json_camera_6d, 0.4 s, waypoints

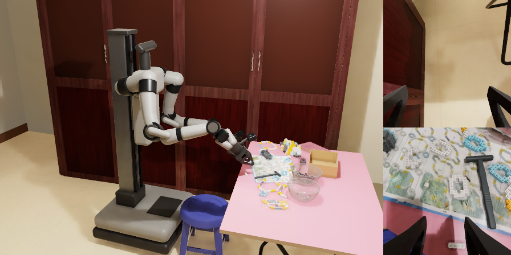R 279 163 1775, 69 61 40, 23 34 -91, 42. L 304 143 2257, 74 67 12, -33 50 -80, 89. Base. Camera 820, 0 -94 -34
{"right": {"position": [0.279, 0.163, 1.775], "rotation": [0.688, -0.721, -0.088, 0.235, 0.335, -0.912], "gripper": 0.042}, "left": {"position": [0.304, 0.143, 2.257], "rotation": [0.592, -0.550, -0.589, -0.329, 0.502, -0.800], "gripper": 0.089}, "base": [0.000, 0.000, 0.000]}

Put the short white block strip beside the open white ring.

{"right": {"position": [0.265, 0.174, 1.767], "rotation": [0.692, -0.715, -0.095, 0.221, 0.336, -0.915], "gripper": 0.042}, "left": {"position": [0.304, 0.143, 2.257], "rotation": [0.591, -0.552, -0.588, -0.329, 0.501, -0.800], "gripper": 0.089}, "base": [0.000, 0.000, 0.000]}
